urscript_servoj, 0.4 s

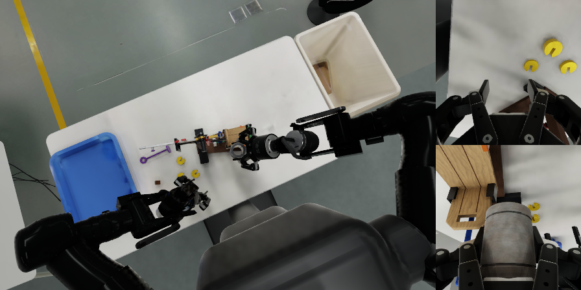R joints 63 -31 -15 103 73 -21 7, 280 -33 160, 18 57 -80, -96 28 -2, 53. L joints -71 25 28 -113 85 -22 25, 202 137 92, 9 -26 -96, 88 47 -5, 64. Camera 235 51 926, 11 -4 -99, -33 -94 0
servoj([1.1061, -0.5334, -0.2606, 1.7897, 1.2777, -0.3682, 0.1287]) # right
rq_move(102) # right
servoj([-1.2324, 0.4422, 0.4914, -1.9710, 1.4780, -0.3926, 0.4362]) # left
rq_move(70) # left

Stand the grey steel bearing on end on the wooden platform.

servoj([1.0391, -0.5556, -0.2622, 1.6203, 1.2760, -0.2780, 0.0868]) # right
rq_move(219) # right
rq_move(69) # left
